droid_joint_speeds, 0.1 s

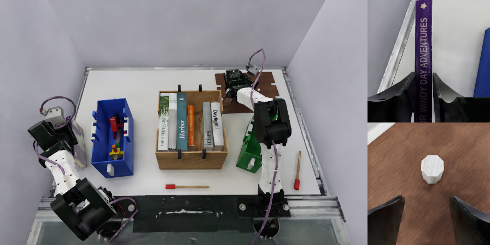R joints 12 126 91 -6 45 34, 555 -298 70, 66 -59 -47, -67 -74 -1, 59. L joints 41 62 38 -15 19 14, 263 476 130, 77 25 -59, 31 -95 0, 22. Camera -162 15 944, 51 -1 -86, -1 -100 0

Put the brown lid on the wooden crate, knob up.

[0.01, 0.02, 0.05, -0.04, 0.03, 0.01, 0.30, 0.00, 0.00, 0.00, 0.00, 0.00, 0.00, 1.00]
